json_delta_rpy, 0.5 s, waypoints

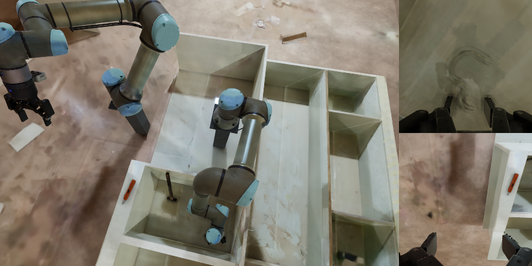R 375 -370 881, 49 -1 -87, -1 100 -2, 87. L 596 416 64, -11 20 -97, -81 -58 -3, 45. Camera 574 270 1586, -37 -8 -93, -21 98 0

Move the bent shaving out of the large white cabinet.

{"left": {"position": {"x": -1.5, "y": -0.2, "z": 3.1}, "rotation": {"roll": 0.0, "pitch": 0.1, "yaw": 0.0}, "grip": 0.52}}
